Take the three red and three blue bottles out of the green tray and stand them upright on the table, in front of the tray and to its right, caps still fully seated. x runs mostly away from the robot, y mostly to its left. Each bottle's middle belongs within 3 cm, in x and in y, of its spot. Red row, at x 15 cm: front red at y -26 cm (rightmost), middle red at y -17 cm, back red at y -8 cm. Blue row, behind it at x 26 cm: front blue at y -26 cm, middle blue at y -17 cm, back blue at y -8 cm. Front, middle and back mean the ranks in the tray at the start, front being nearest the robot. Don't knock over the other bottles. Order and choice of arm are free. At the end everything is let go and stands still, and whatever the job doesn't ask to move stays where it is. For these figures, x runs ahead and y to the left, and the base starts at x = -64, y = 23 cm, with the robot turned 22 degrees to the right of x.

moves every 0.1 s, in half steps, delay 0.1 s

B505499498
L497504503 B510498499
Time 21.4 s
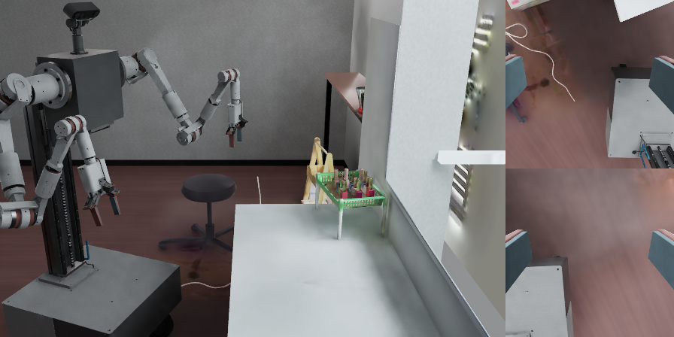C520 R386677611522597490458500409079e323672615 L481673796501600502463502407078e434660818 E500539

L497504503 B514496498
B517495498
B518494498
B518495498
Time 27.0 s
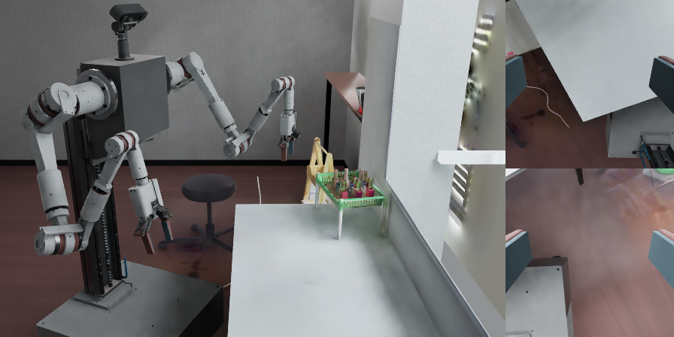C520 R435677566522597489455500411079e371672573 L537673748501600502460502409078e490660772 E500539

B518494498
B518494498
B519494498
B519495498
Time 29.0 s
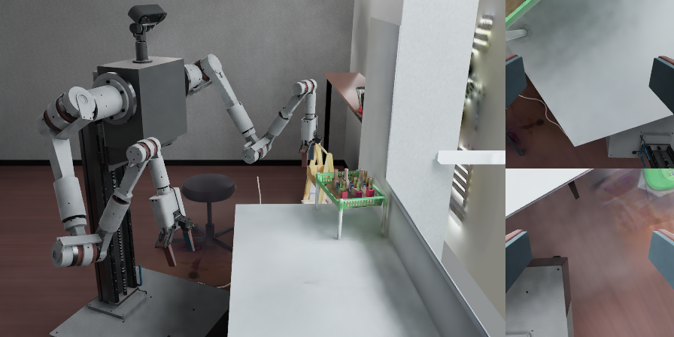C520 R452677550522597489454500411079e388672558 L556673730501600502458502409078e510660755 E500539

B518494498
B518494498
B518495498
B519495499
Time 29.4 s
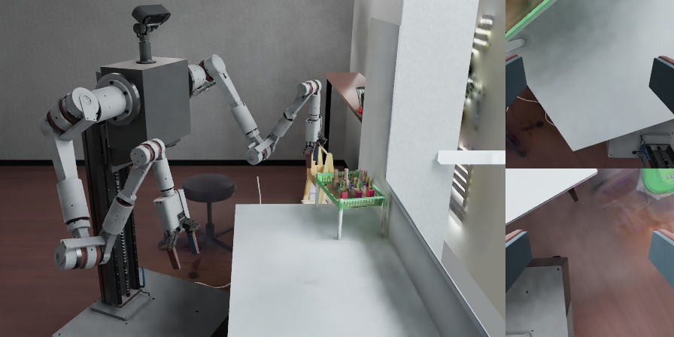C520 R456677546522597489453500412079e392672555 L560673726501600502458502409078e514660752 E500539

B514496499
B509497499
hold
hold
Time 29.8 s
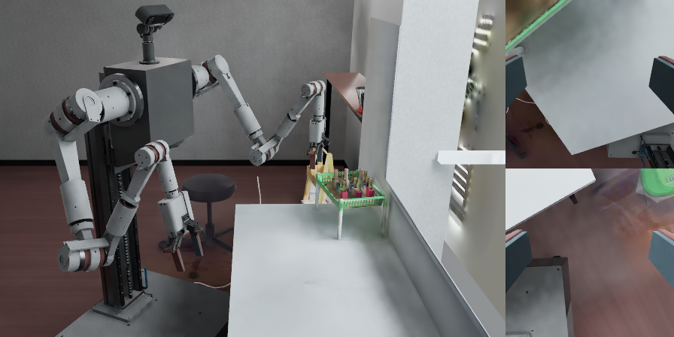C520 R458677545522597489453500412079e394672553 L562673724501600502458502409078e516660750 E500539

hold
hold
L515500499500516500460
L530498499500532500460
L552496502498542501469
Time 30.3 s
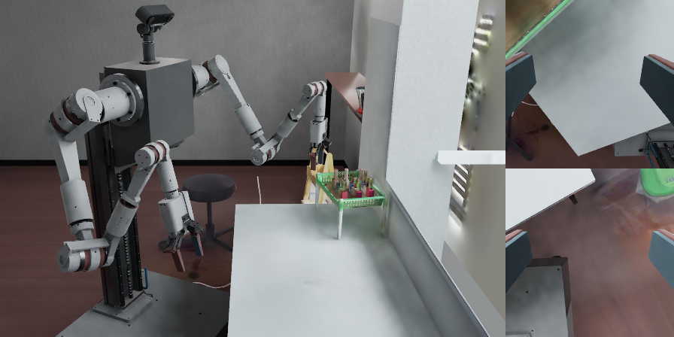C520 R458677545522597489453500412079e394672553 L567673724500600502443502418044e520657754 E500539

L570496502498550501488
L577496503500554500500
L581496504500558500500
L572496503500554500500
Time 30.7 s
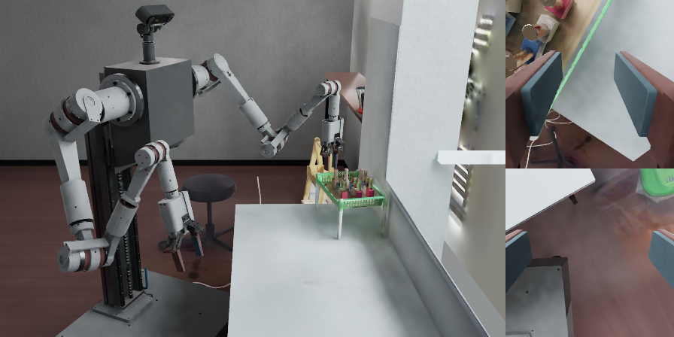C520 R458677545522597489453500412079e394672553 L583673724500600500413501450037e529648762 E500539

L562496504500550500500
L544496504500544500500
L530496503500536500500
L515498504500520500500
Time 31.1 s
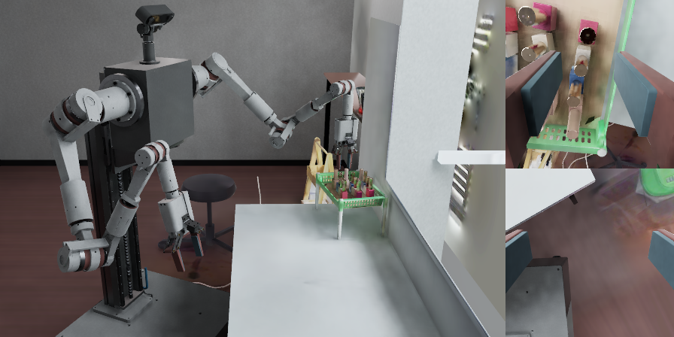C520 R458677545522597489453500412079e394672553 L591672724500600500402500479037e535641768 E500539

L504498503
hold
hold
L495520485
L492540469
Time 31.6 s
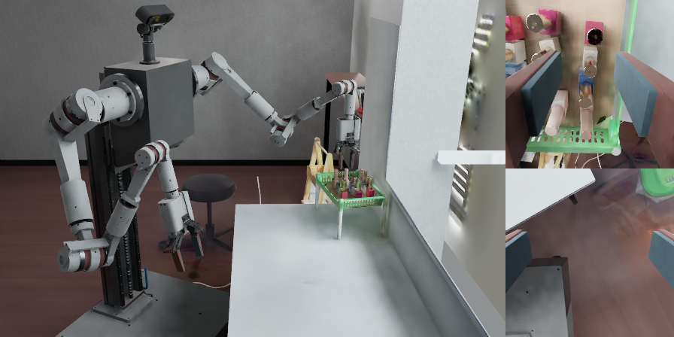C520 R458677545522597489453500412079e394672553 L592673723501600500402501480037e535642768 E500539

L492564479
L496580495
L496568502
L496550502
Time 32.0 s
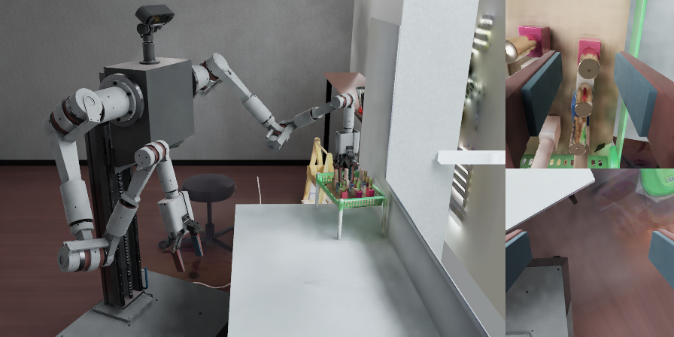C520 R458677545522597489453500412079e394672553 L591688720501600500402501480037e531647768 E500539

L496524502
L496506502
hold
hold
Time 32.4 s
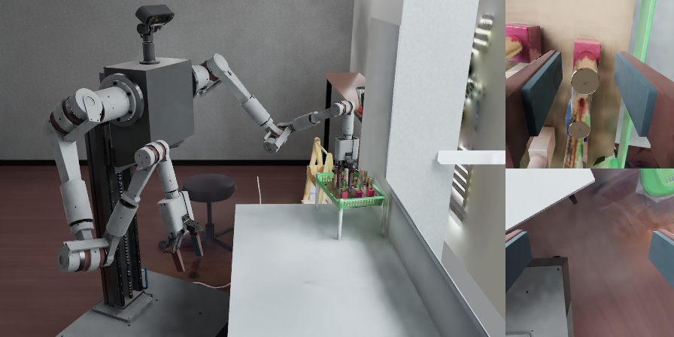C520 R458677545522597489453500412079e394672553 L591691720500600500402500480037e530648769 E500539

L500500500498498501471
L500500500498498501471
L500500500500500500481
L500500500500500500494
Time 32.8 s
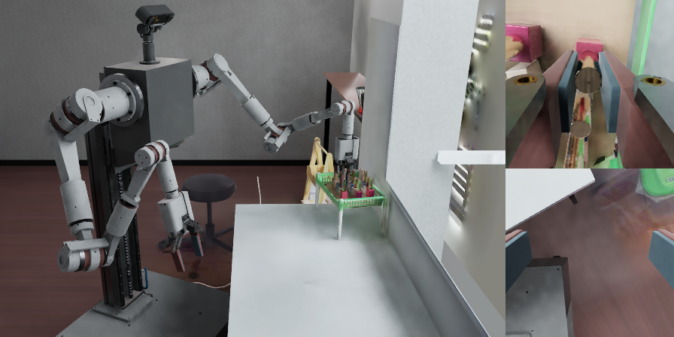C520 R458677545522597489453500412079e394672553 L591691720500600499402500480014e530648769 E500539

L500500500500500500494
L500500500500500500494
L500474500
L500448500
L500432496
L498424492
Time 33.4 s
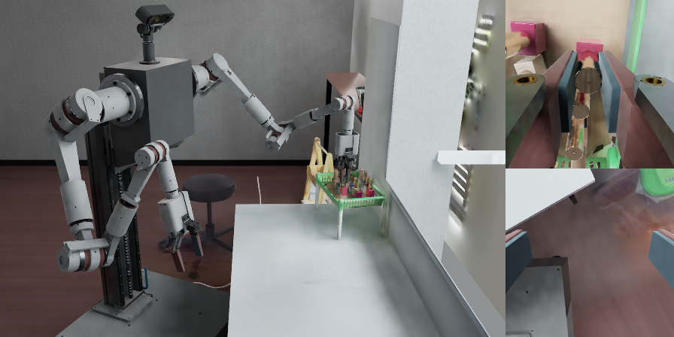C520 R458677545522597489453500412079e394672553 L590682720500600500402500480015e532646767 E500539

L483448468
L465474446
L442494419
L429504401
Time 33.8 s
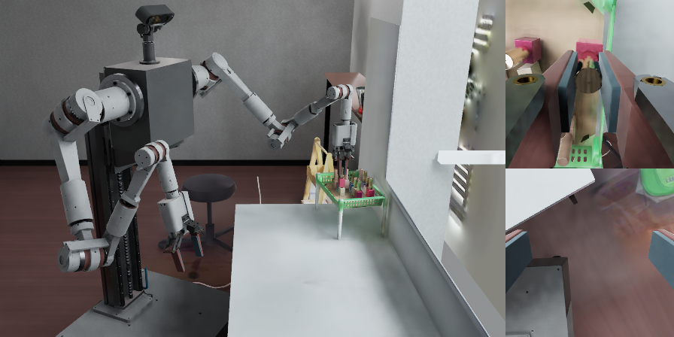C520 R458677545522597489453500412079e394672553 L581674707501600500402501479015e531645757 E500539

L424518396
L423528399
L424538401
L426544400
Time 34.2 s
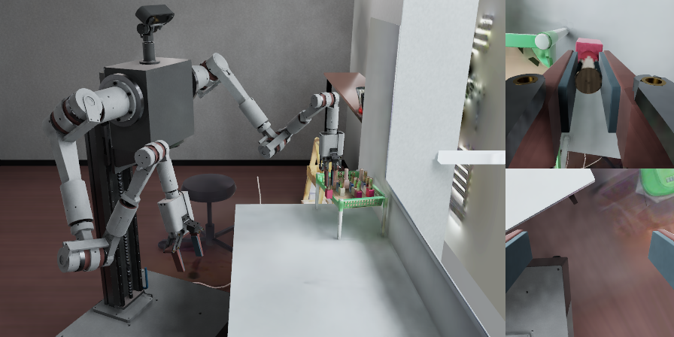C520 R458677545522597489453500412079e394672553 L565681685501600500402500479015e524651743 E500539

L425546403
L423546404
L423546404
L423546404
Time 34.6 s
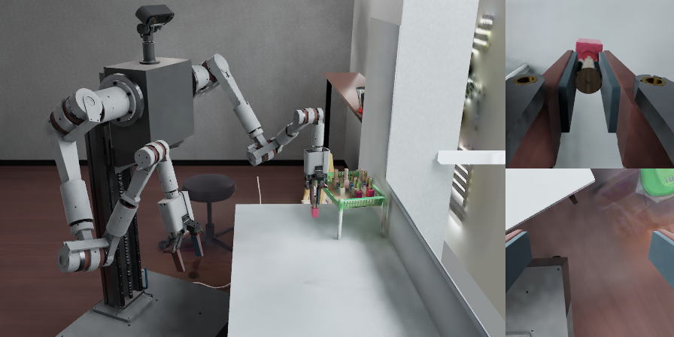C520 R458677545522597489453500412079e394672553 L551690667501600499402500479015e516655732 E500539

L425546403
L425546403
L424546405e479490455
L424546405e487484458
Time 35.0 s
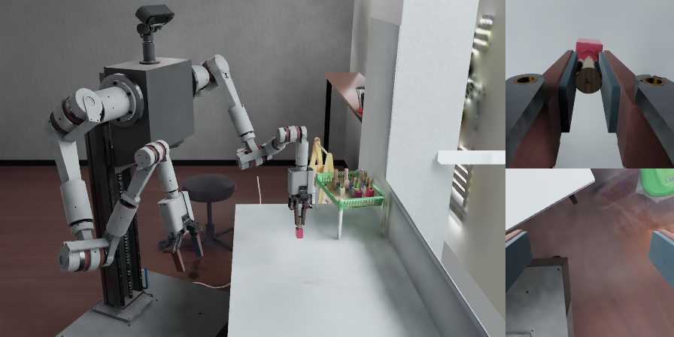C520 R458677545522597489453500412079e394672553 L535700646500600499402500479015e507655719 E500539

L432542413
L433540414
L448546432
L463554454e497486479
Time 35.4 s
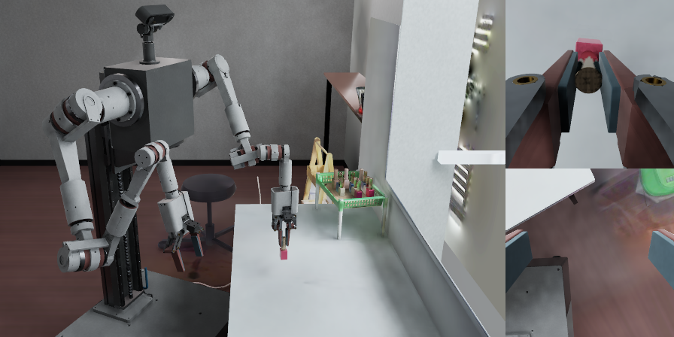C520 R458677545522597489453500412079e394672553 L521711626500600499402500480015e503652710 E500539

L480556476e508492498
L496556495
L500540500
L499526503
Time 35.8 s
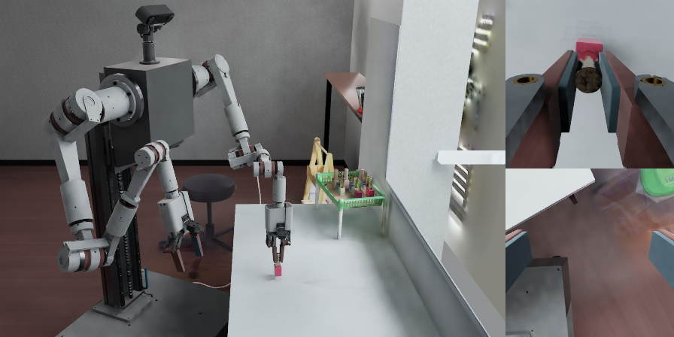C520 R458677545522597489453500412079e394672553 L519721624500600499402500479015e502652709 E500539

L499514503
hold
hold
hold
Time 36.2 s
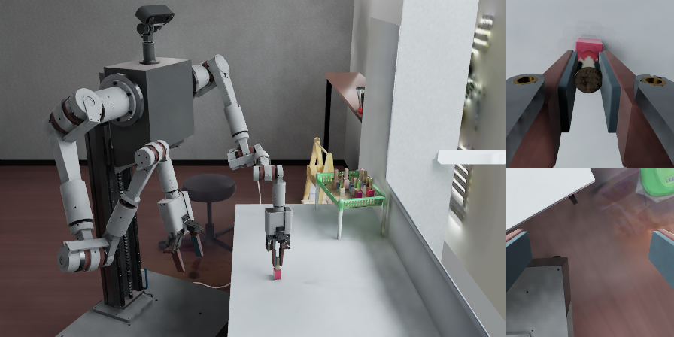C520 R458677545522597489453500412079e394672553 L519722624500600499402500479015e501652709 E500539

L500500500500500500524
L500498500500500500524
L500472500500500500517
L500448500
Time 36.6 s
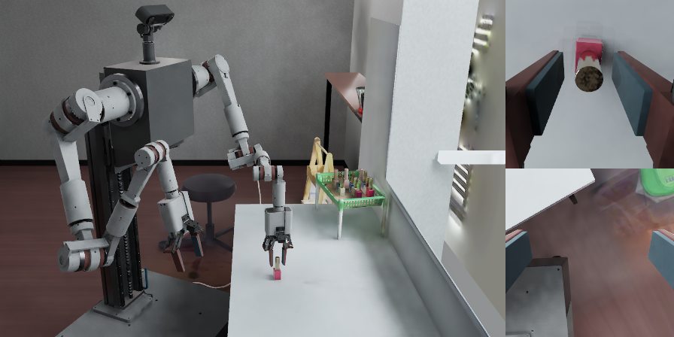C520 R458677545522597489453500412079e394672553 L519719625500600500402500480037e503652710 E500539

L514438511
L527434525e540484519
L553446555e555492547
L578458580
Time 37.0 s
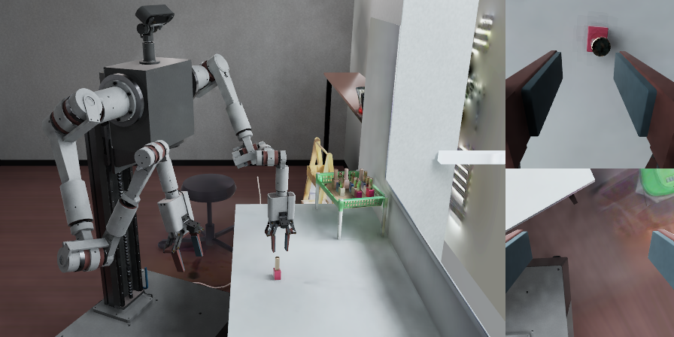C520 R457677545522597489453500412079e394672553 L524707630500600499402499480037e508650714 E500539

L584464589
L586464592
L587464594
L587464594
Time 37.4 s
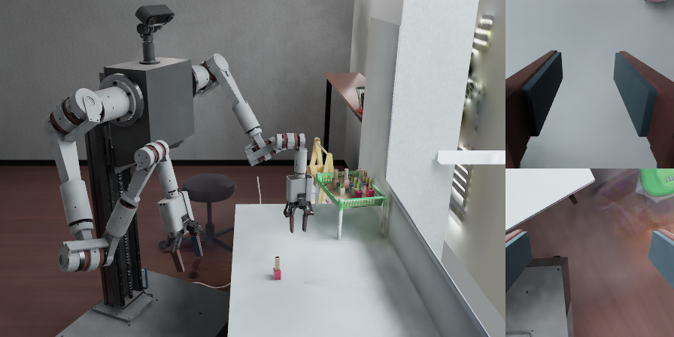C520 R457677545522597489453500412079e394672553 L543700651500600499402500480037e519650729 E500539

L587462594
L587462594
L587462594
L587462594
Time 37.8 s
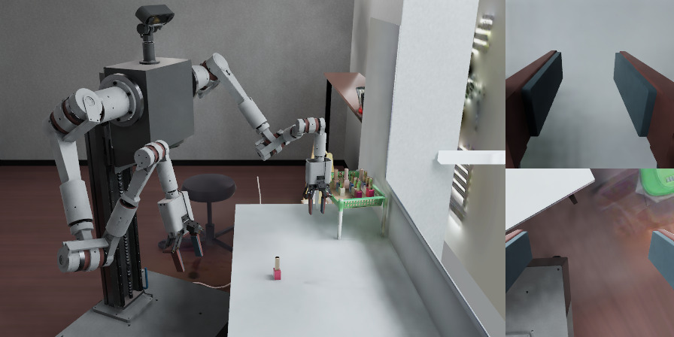C520 R457677545522597489453500412079e394672553 L563691673500600499402500480037e529646745 E500539

L587462594
L587462594
L587462594
L586462597
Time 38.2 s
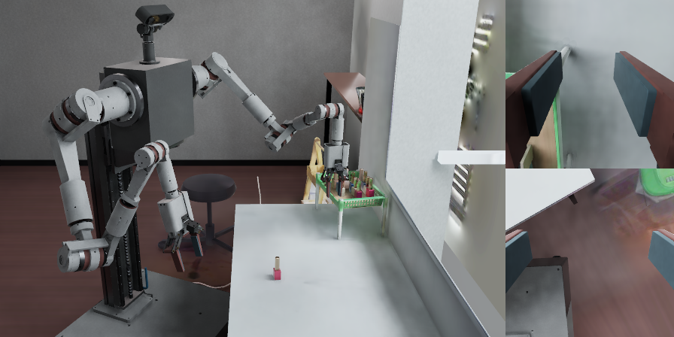C520 R457677545522597489453500412079e394672553 L581683694500600499402500481037e537638758 E500539

L586462597
L587462594
L579468587
L571474579
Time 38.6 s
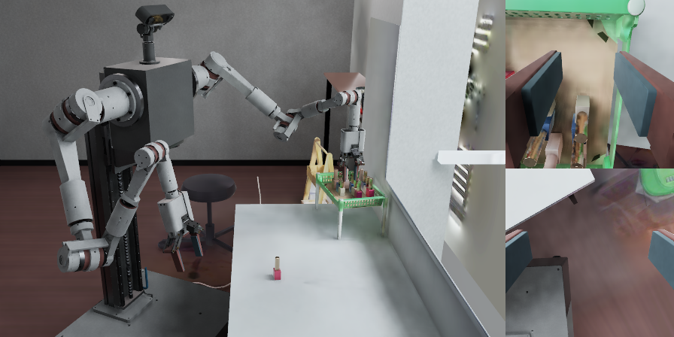C520 R457677545522597489453500412079e394672553 L597677711500600500402500480037e541631767 E500539

L552482559
L535486541
L517494521
L504498505
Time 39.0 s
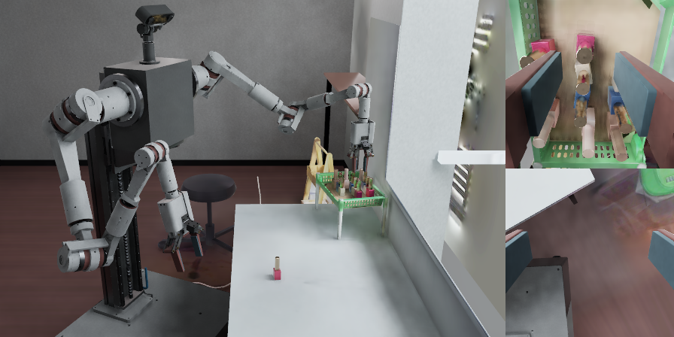C520 R457677545522597489453500412079e394672553 L605674720500600500402500480037e543626772 E500539

hold
hold
L500520500
L499542503
L497560504
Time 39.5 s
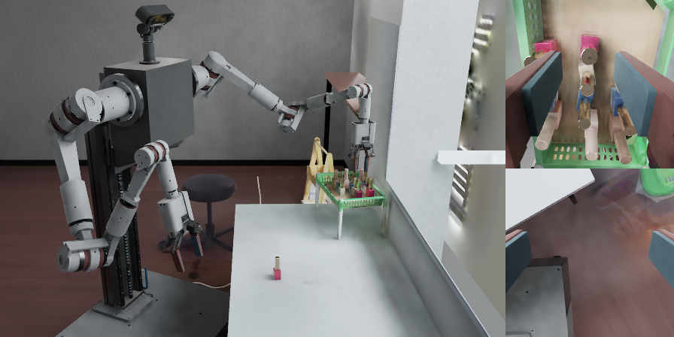C520 R457677545522597489453500412079e394672553 L606679720501600499402500480037e542628773 E500539

L496568502
L496554502
L498538501
L498518501
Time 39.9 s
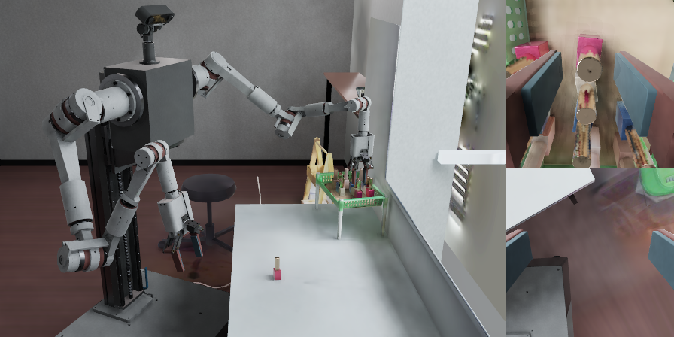C520 R457677545522597489453500412079e394672553 L606689721501600499402500479037e541632774 E500539

L498504501
hold
hold
L500500500500500500471
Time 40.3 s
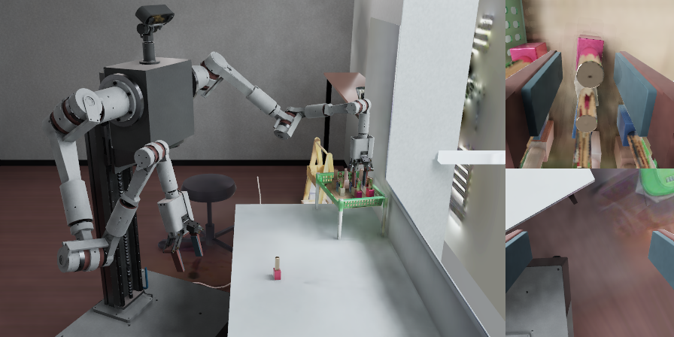C520 R457677545522597489453500412079e394672553 L605690721500600499402500479032e540632774 E500539

L500500500500500500471
L500500500500500500481
L500500500500500500493
L499500498500500500493
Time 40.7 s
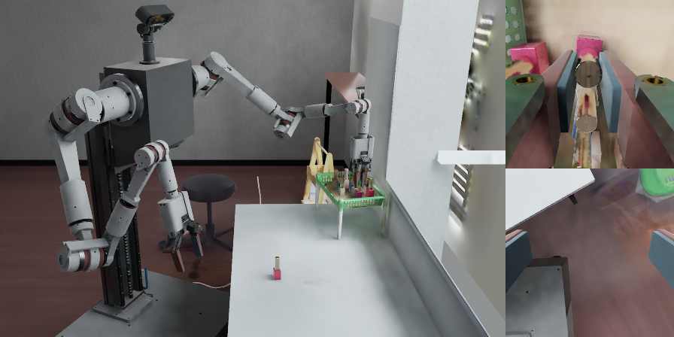C520 R457677545522597489453500412079e394672553 L605690721500600499402500479015e541631774 E500539

L500500500500500500493
L500476500
L500450500
L498432496
L497424495
L478448477
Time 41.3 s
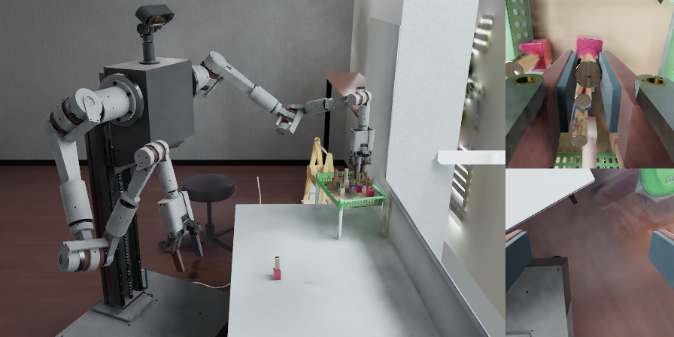C520 R457677545522597489453500412079e394672553 L604676720500600500402500480015e542629772 E500539

L457472461
L431490440
L413502424
L404506419
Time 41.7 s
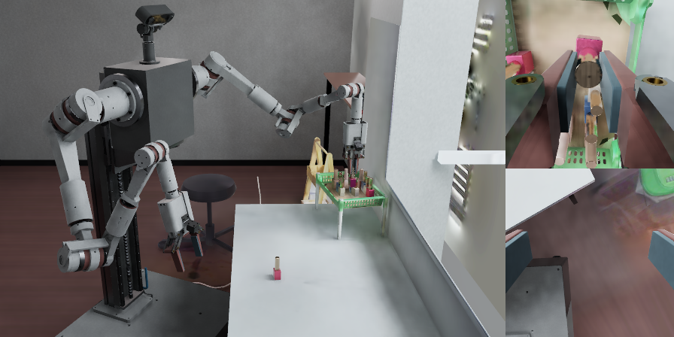C520 R457677545522597489453500412079e394672553 L588674706500600499402500479015e540633766 E500539

L403506417
L406518418
L407530420
L409544424e456554445
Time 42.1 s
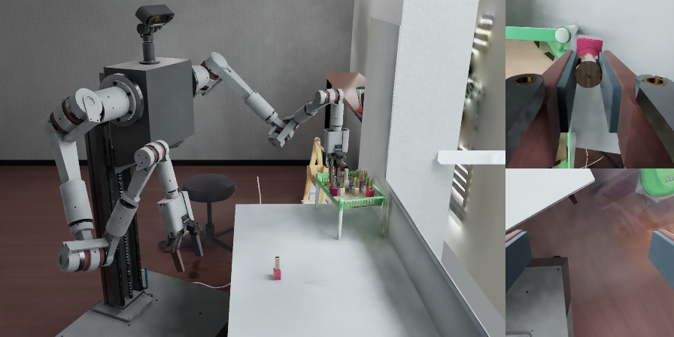C520 R457677545522597489453500412079e394672553 L571677691501600499402500479015e535641757 E500539

L411552425e452554445
L409556424
L409556426
L410556427
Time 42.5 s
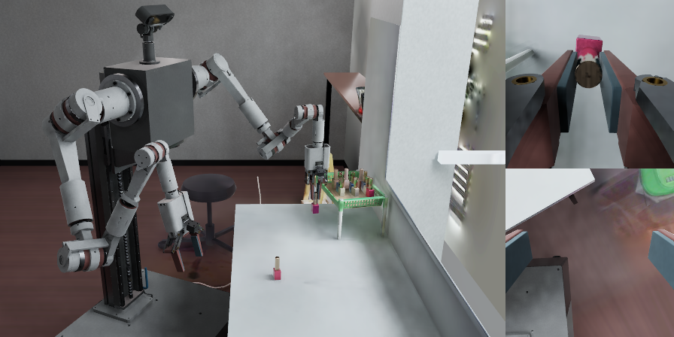C520 R457677545522597489453500412079e394672553 L550690674500600500402500479015e524652745 E500539

L410556427
L408556428
L408554428
L414552430
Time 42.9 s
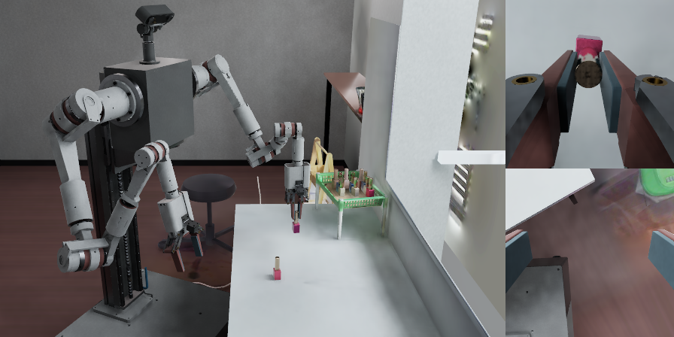C520 R457677545522597489453500412079e394672553 L531702658500600499402500479015e514658735 E500539

L418550435
L437554452
L455560466
L476558483
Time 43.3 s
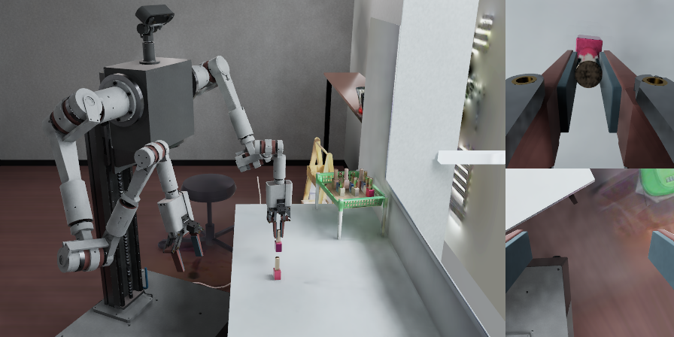C520 R457677545522597489453500412079e394672553 L520712649500600499402500480015e507662730 E500539

L494554496e473520504
L499540503e476518505
L496526502
L498512501
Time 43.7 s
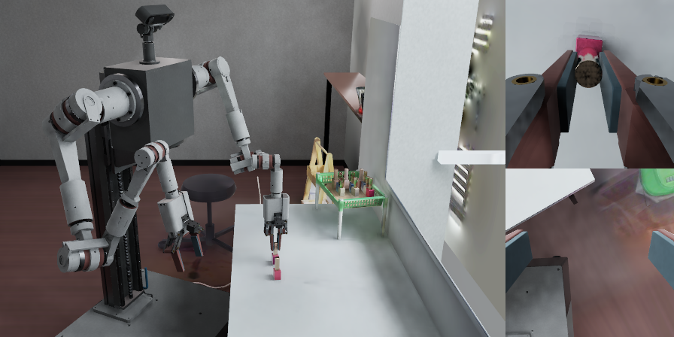C520 R457677545522597489453500412079e394672553 L519721648500600499402500480015e503665730 E500539

hold
hold
hold
L499500498500500500523
L500500500500500500523
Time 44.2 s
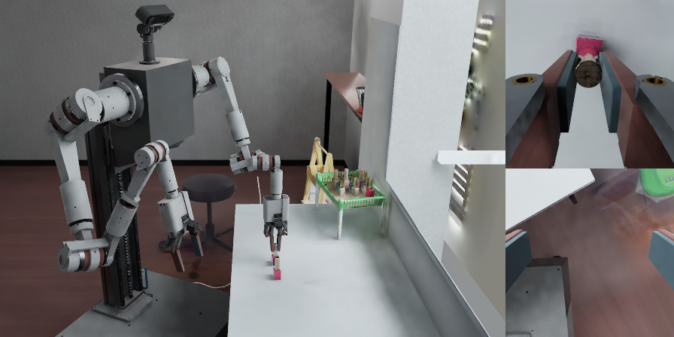C520 R457677545522597489453500412079e394672553 L519722648500600500402500479020e503665730 E500539

L500474500500500500517
L500448500
L515436508
L531432519
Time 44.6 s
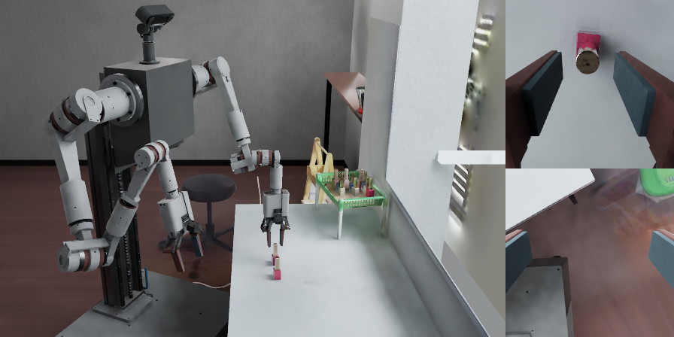C520 R457677545522597489453500412079e394672553 L520712650500600500402500480036e506663731 E500539

L560444542
L586456561
L596460572
L600458574
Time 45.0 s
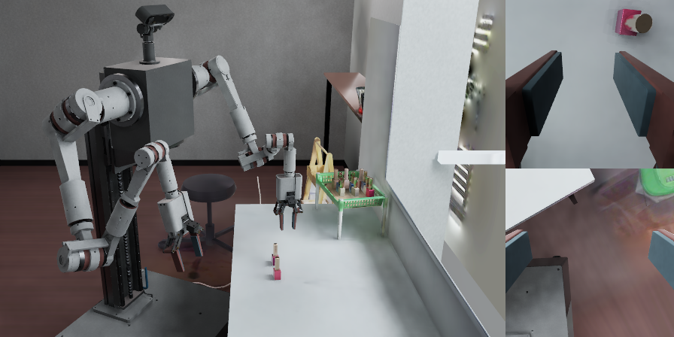C520 R457677544522597489453500412079e394672553 L538702663500600499402500480036e515659738 E500539

L601458574
L601458574
L600458576
L600458576
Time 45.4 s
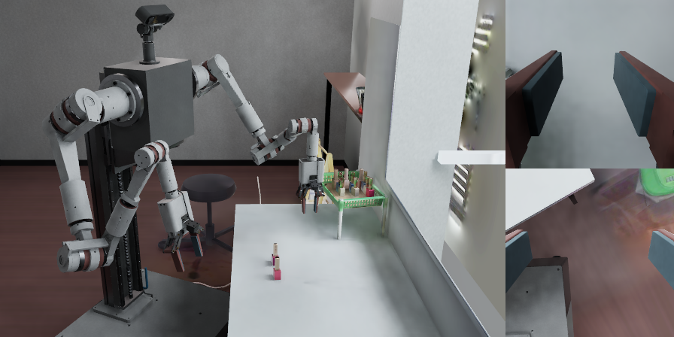C520 R457677544522597489453500412079e394672553 L556694677500600499402500480036e524653747 E500539

L600460574
L600460576
L600462576
L600464576
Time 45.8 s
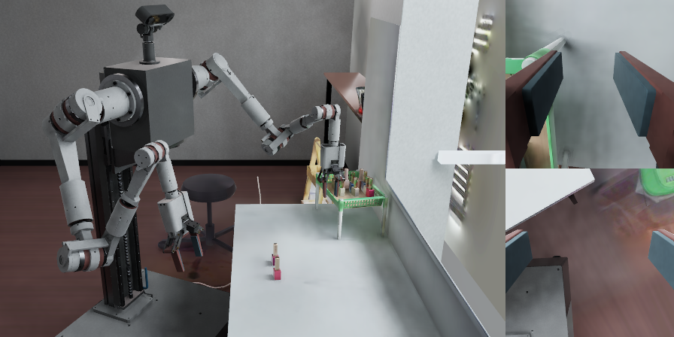C520 R457677544522597489453500412079e394672553 L580685695500600500402500481036e534642758 E500539

L601466578
L601466578
L601466578e530446521
L600466576e529442515
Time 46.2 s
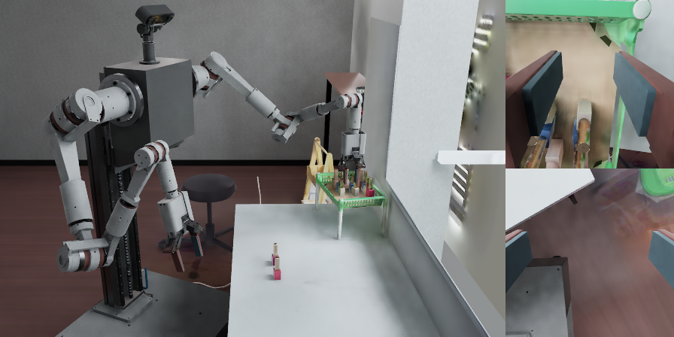C520 R457677544522597489453500412079e394672553 L602678712500600500402500481036e541630764 E500539

L591472570
L581474563
L560482547
L541486531
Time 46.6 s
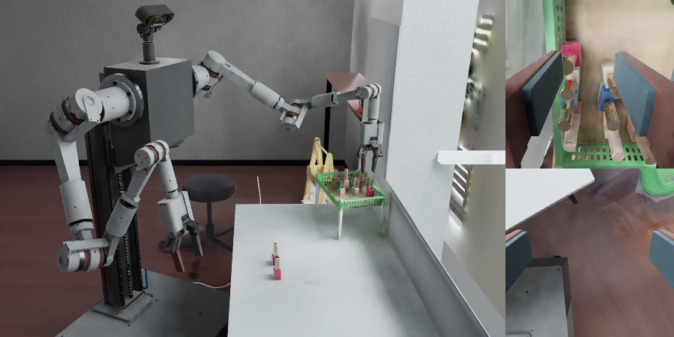C520 R457677544522597489453500412079e394672553 L617674724500600500402500480036e546621766 E500539

L520492515
L504496505
hold
hold
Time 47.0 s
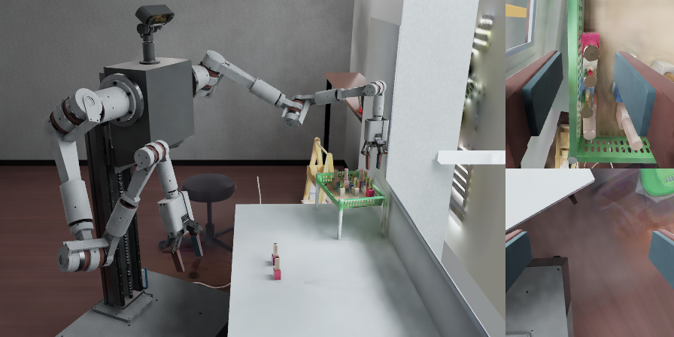C520 R457677544522597489453500412079e394672553 L619674725500600499402500480036e546619767 E500539

hold
L497522499
L493544499
L492560502
L496570502
L498554501
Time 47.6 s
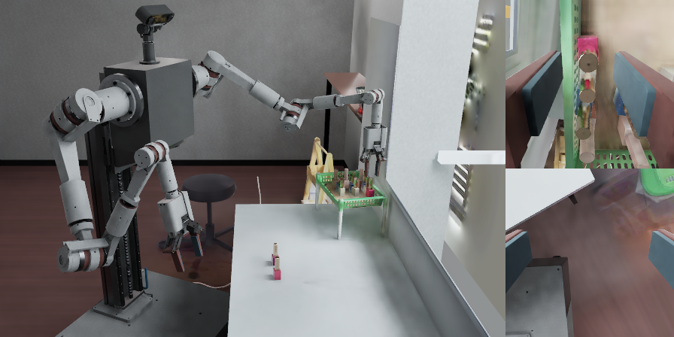C520 R457677544522597489453500412079e394672553 L619685725501600499402501479036e545623767 E500539

L496538500
L497520499
L498506501
hold
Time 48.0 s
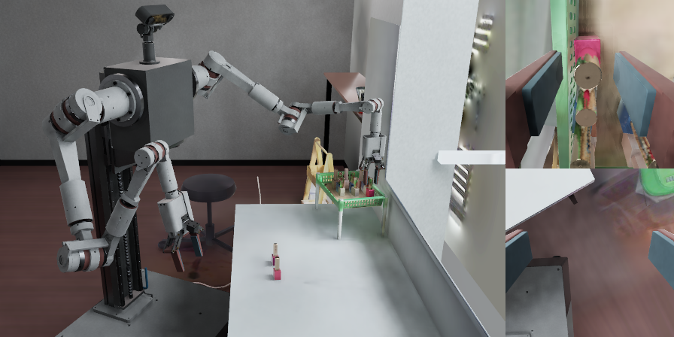C520 R457677544522597489453500412079e394672553 L618690725500600499402500479036e544626767 E500539

hold
L500498500500500500471
L500498500500500500471
L502500499500500500481
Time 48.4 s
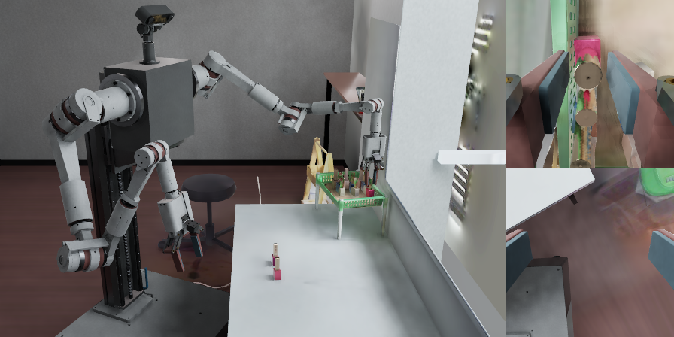C520 R457677544522597489453500412079e394672553 L618690725500600499402500479015e544626767 E500539

L500500500500500500494
L498500501500500500494
L500500500500500500493
L500474500
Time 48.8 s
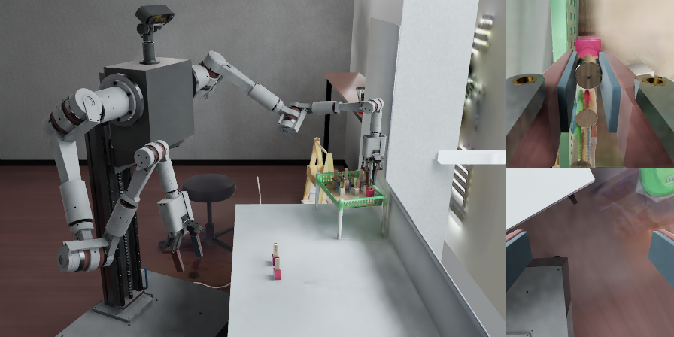C520 R457677544522597489453500412079e394672553 L618690725500600499402500479015e544625767 E500539

L500448500
L500432496
L496426495
L472448482
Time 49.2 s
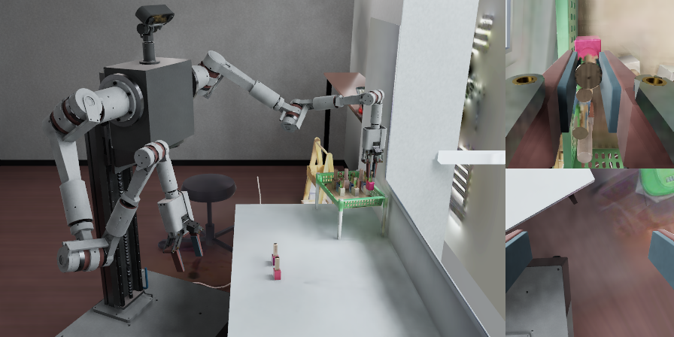C520 R457677544522597489453500412079e394672553 L616676724500600500402500480015e544624767 E500539

L451472470
L420490454
L398502444
L391508439
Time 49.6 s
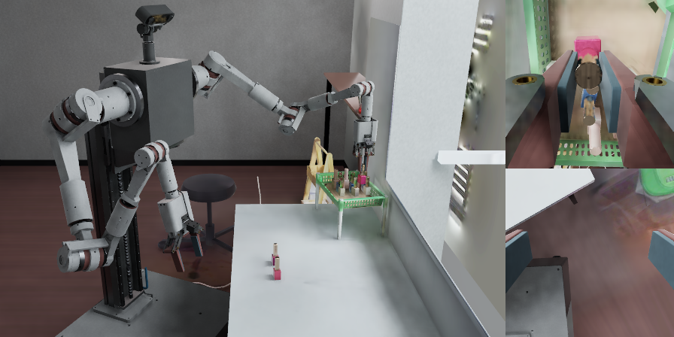C520 R457677544522597489453500412079e394672553 L598673714501600500402501479015e541631766 E500539

L390508437
L389508438
L389508438
L393528438e453562456
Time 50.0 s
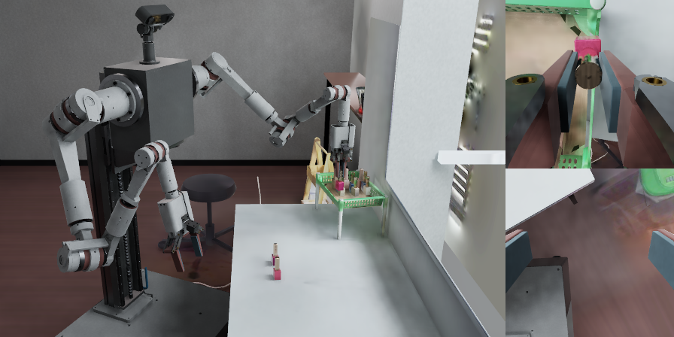C520 R457677544522597489453500412079e394672553 L577674703500600500402500479015e534642761 E500539

L398546440e445566460
L397558442
L399562446
L400564448
